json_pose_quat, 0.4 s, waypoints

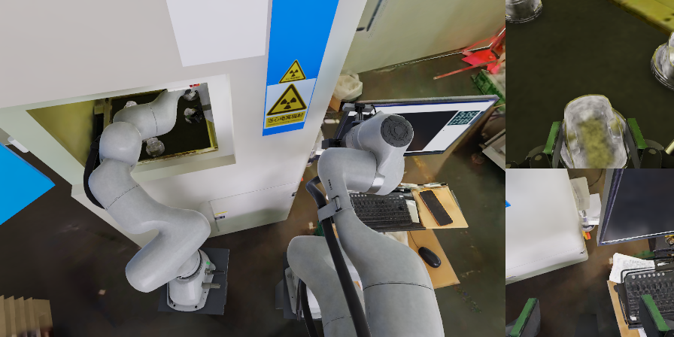R 349 -279 626, 46 1 -89, 3 -100 0, 86. L 683 313 363, 30 75 -60, 92 -39 -2, 58. Camera -154 7 1365, 48 0 -88, 5 -100 2
{"right": {"position": [0.349, -0.279, 0.626], "rotation": [0.005, -0.971, -0.012, -0.239], "gripper": 0.086}, "left": {"position": [0.683, 0.313, 0.363], "rotation": [0.257, -0.746, -0.490, -0.369], "gripper": 0.058}}

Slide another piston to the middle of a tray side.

{"left": {"position": [0.683, 0.308, 0.360], "rotation": [0.259, -0.746, -0.488, -0.372], "gripper": 0.072}}
